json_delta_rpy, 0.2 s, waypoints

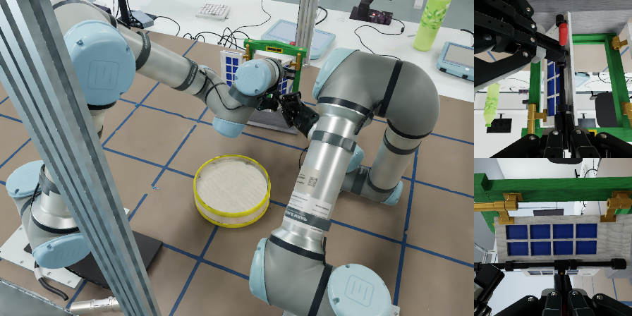R 576 -37 170, 56 83 0, 0 0 -100, 6. L 590 -23 257, 86 5 -50, -6 100 0, 7. Camera -367 -279 928, 63 26 -73, 37 -93 0

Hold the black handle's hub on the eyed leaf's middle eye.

{"right": {"position": {"x": 0.1, "y": 0.1, "z": -0.1}, "rotation": {"roll": 0.1, "pitch": 0.0, "yaw": 0.0}, "grip": 0.00}, "left": {"position": {"x": 0.9, "y": -0.4, "z": -0.9}, "grip": 0.25}}
